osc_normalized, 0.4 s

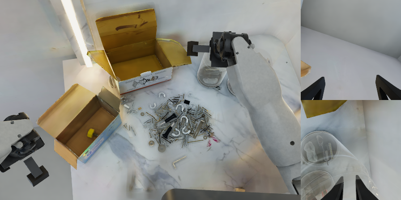R 647 -90 147, 43 0 -90, 90 1 43, 17. L 286 460 195, -2 42 -91, -68 66 32, 69. Camera 155 96 966, 36 2 -93, 6 -100 0

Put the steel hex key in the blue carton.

[-0.097, 0.042, 0.219, 0.007, -0.141, 0.027, 0.64, 0.000, 0.000, 0.000, 0.000, 0.000, 0.000, -0.56]
